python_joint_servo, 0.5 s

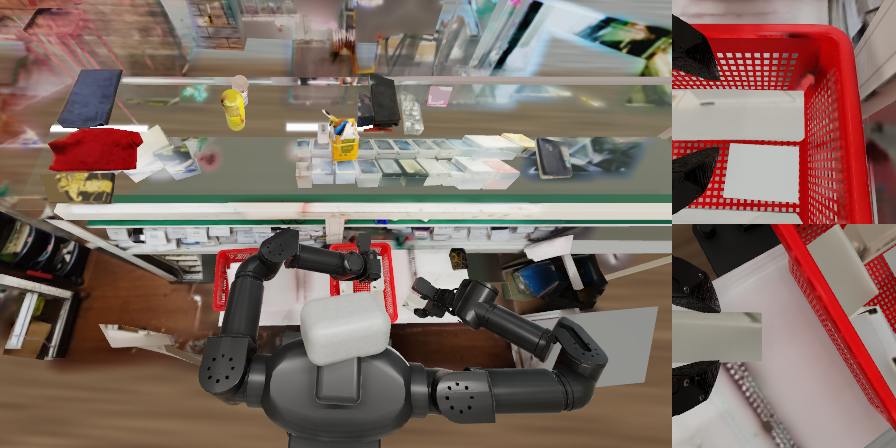R joints -98 -86 133 -131 -48 43 12, 263 -307 46, 12 23 -96, 88 -47 0, 46. L joints -79 4 -114 -87 161 -7 82, 350 -23 50, 8 29 -96, 9 -96 -28, 68. Camera 51 7 1280, 40 2 -92, 6 -100 0
right.servo_j([-1.709, -1.504, 2.328, -2.290, -0.843, 0.758, 0.207])
right.gripper.move(0.046)
left.servo_j([-1.383, 0.074, -1.988, -1.524, 2.816, -0.124, 1.427])
left.gripper.move(0.068)

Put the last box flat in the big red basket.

right.servo_j([-1.708, -1.503, 2.327, -2.288, -0.843, 0.758, 0.211])
right.gripper.move(0.000)
left.servo_j([-1.385, 0.074, -1.991, -1.534, 2.815, -0.126, 1.426])
left.gripper.move(0.070)
